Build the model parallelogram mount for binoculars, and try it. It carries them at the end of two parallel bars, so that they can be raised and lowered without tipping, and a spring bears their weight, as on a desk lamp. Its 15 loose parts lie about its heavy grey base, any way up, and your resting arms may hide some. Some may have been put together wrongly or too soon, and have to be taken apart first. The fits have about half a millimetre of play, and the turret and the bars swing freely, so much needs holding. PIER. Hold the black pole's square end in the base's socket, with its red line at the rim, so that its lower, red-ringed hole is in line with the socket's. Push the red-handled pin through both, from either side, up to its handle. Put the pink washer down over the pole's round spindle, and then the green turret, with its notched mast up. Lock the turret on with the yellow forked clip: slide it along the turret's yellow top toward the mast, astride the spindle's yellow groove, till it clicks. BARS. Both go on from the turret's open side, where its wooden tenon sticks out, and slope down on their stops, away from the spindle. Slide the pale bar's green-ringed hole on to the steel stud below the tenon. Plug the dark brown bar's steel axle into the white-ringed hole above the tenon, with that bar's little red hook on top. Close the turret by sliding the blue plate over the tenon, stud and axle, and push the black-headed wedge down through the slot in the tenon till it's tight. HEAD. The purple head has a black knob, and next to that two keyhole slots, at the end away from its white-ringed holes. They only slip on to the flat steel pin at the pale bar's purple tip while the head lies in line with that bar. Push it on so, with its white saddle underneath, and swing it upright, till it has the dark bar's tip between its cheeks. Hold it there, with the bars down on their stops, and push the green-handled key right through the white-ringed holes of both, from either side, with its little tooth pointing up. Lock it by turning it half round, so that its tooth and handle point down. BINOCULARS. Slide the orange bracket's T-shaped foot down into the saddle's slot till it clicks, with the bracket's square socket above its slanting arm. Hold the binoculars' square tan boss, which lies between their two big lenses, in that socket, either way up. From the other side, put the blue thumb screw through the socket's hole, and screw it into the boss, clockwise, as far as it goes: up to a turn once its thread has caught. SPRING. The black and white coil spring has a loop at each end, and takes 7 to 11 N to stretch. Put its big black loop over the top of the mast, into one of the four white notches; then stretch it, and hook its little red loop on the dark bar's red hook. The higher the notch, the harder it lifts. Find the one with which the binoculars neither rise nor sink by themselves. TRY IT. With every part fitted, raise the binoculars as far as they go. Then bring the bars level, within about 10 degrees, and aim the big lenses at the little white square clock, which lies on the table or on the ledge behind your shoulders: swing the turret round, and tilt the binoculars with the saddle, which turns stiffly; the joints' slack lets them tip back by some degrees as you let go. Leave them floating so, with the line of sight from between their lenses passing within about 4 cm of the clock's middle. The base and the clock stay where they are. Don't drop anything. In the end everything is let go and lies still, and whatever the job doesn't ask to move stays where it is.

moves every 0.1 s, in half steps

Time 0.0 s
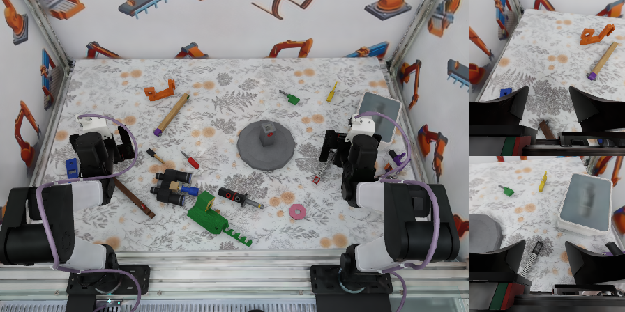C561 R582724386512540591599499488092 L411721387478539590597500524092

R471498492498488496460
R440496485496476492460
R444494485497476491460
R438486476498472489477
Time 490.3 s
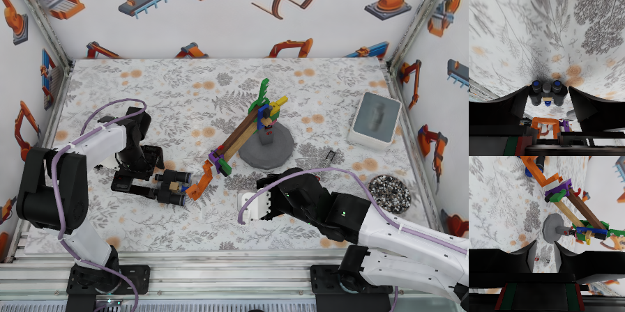C561 R522701344443559557497430571039 L445733359499600498515502599091

L501530488
L502530487
L500526486
L502520487
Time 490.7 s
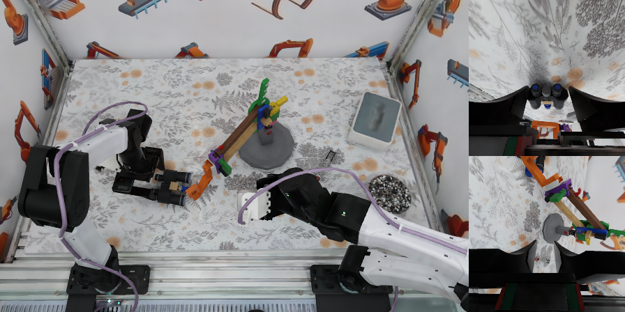C561 R522701344443559557497430571039 L446735359499600498515502599091

L502516487
L501514484
L501514484
L500514483
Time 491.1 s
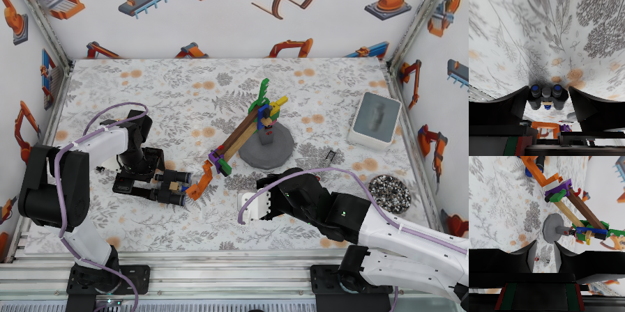C561 R522701344443559557497430571039 L446736359499600498515502599091

L500512486
L500506493
hold
hold
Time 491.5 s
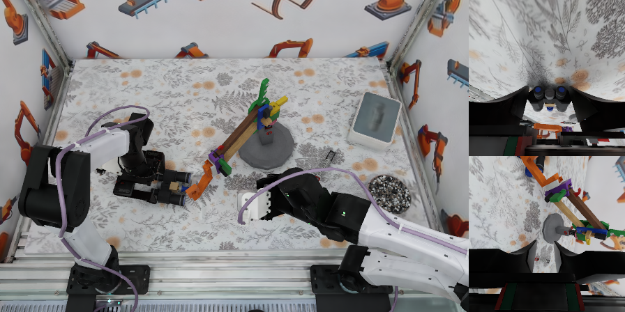C561 R522701344443559557497430571039 L446737357499600497516503599091

hold
hold
hold
L497500500500500500460
L497500500500502500460
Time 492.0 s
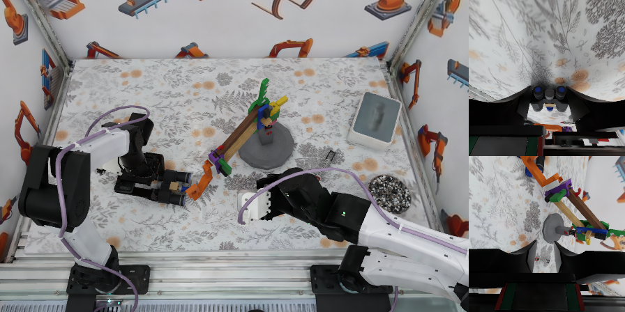C561 R522701344443559557497430571039 L446737357499600497516503599071

L497500500500502500460
L497500500500502500460
L497500500500500500460
L498500499500500500460
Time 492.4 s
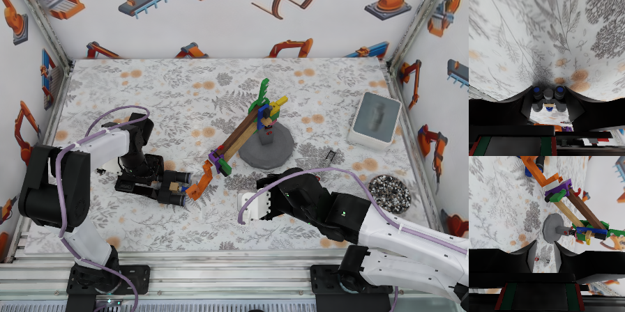C561 R522701344443559557497430571039 L446737357499600497516503599066

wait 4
R492496501495510511500 L500486500
R483492500487518522500 L500472500
R476488500483526532500 L487464501
R471486499478532538500 L475454504
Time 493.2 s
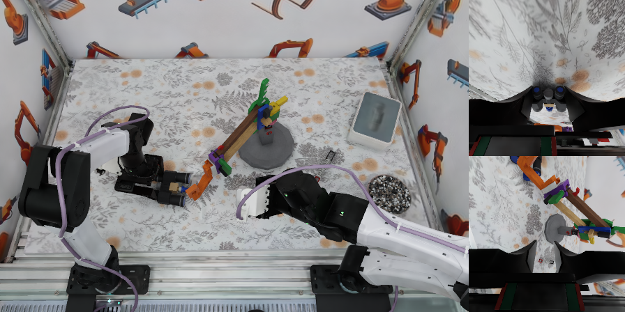C561 R521701344442558557507434575039 L445737357499600496516504599066

R468480500477534543500 L464446506
R468478500478536546500 L461440514
R471478499480532542500 L479416517506508499490
R473480496481530541500 L496396517505514496490
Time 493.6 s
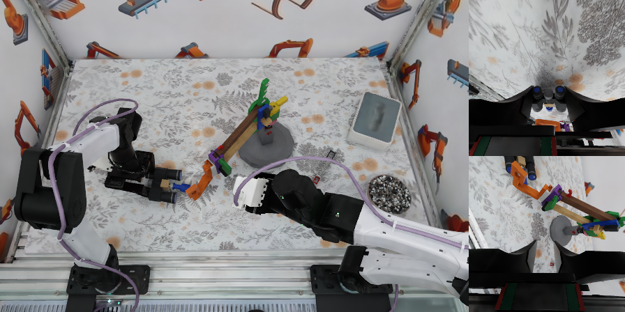C561 R517700343440554559526443578039 L440733357498600495515506599066

R477482498483526535500 L508386513505516496490
R478484497483526535500 L511382505503518495490
R480486498483526535500 L515382496499520494490
R478486497484524533500 L517386493496520495490
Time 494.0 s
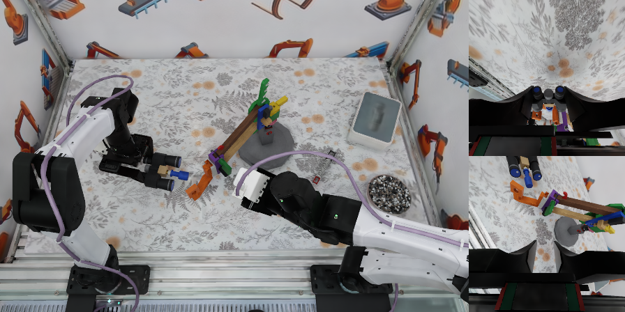C561 R514698341439549562544456578039 L441717363498600498522502597066

R479488495483524535500 L526386491497526493490
R479492495480524535500 L532390488496532492490
R482494495483522532500 L530408485494532491490
R480498493479524534500 L536434486490538490490
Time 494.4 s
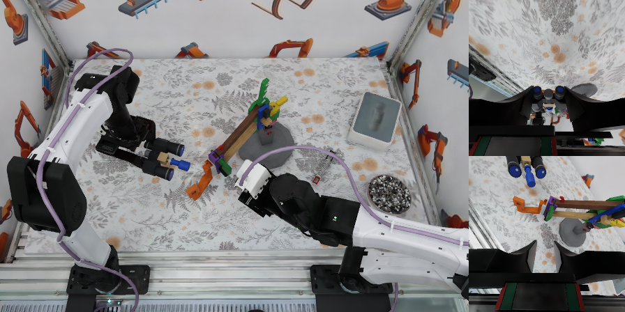C561 R511696340437544564557470576039 L444702365499600502535499594066

R478500490476524537500 L542460485488542489490
R478504487474526541500 L554486486488548486490
R478504487473526542500 L557500488491550484490
R480510486472526544500 L557510488494552484490
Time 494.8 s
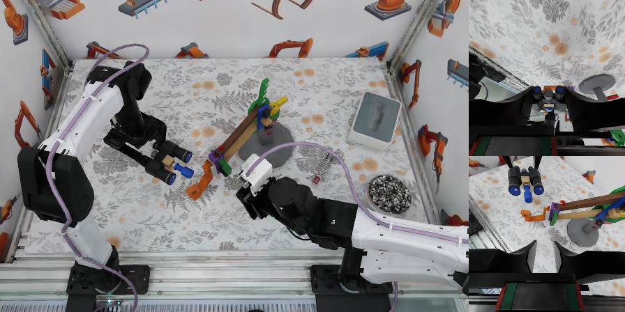C561 R507694338435538566568490573039 L449703364500600496555503584066

R482514487470528543500 L558514494495552482490
R482516487470526543500 L559504500499552480490
R480512486472526544500 L560492501500552478490
R482512487471526545500 L547484503503538482490
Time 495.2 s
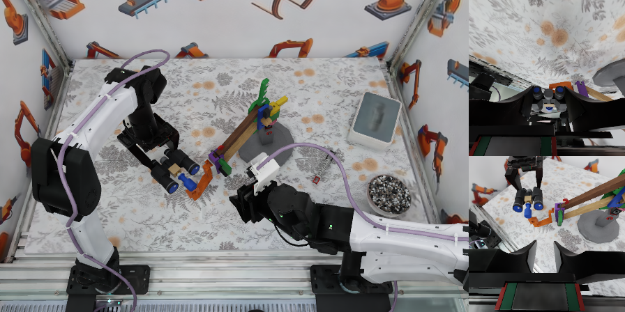C561 R503694335435533568575514565039 L456706362503600492573503568066

R482512487471524545500 L534478507504524483490
R482512490471524545500 L524478507505512486490
R481510492471522545500 L521480508504506488490
R480512491468522546500 L521480508504504488490
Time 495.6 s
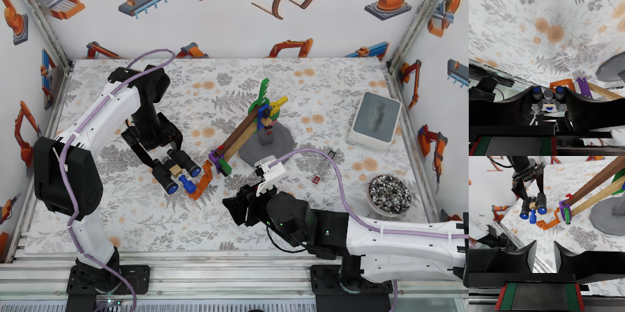C561 R499694333434528570575538555039 L457705362504600493577501563066

R481510492470520547500 L521480508504504488490
R481510492470520547500 L518484505502502490490
R483510493470520547500 L512490501500502493490
R482508495470518547500 L507496497
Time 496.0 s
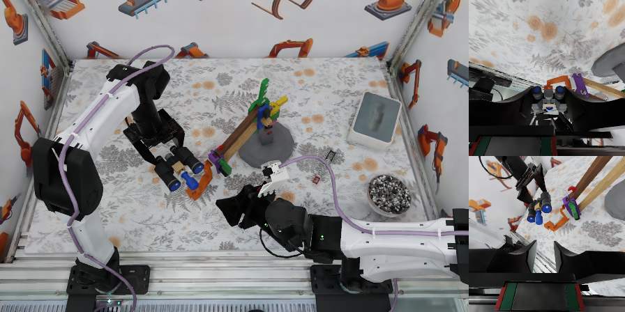C561 R496694331434523571567560543039 L459703363509599494578497562066

R483508496470518547500
R484510499470518547500
R484510499468516549500
R484510501468516549500
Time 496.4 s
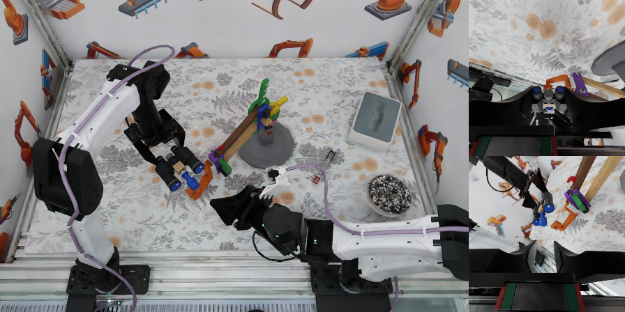C561 R492694330434519573555579529039 L460703363509599494578496562066

R486508502468514549500
R486508502470514550500
R486508502470512550500
R487508505471512548500
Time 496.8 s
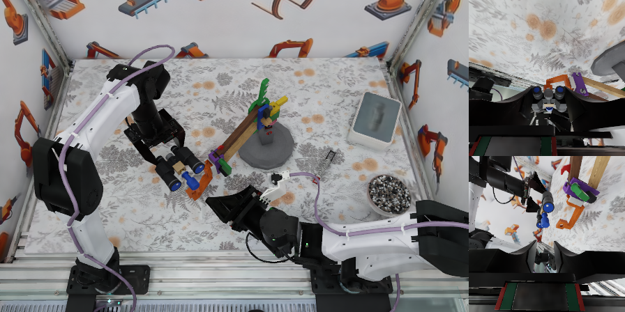C561 R489695331435515574537592514039 L460703363509599494578496562066

R488506506471510548500
R494502505477508540500
R495504507478508536500
R496506509478508536500
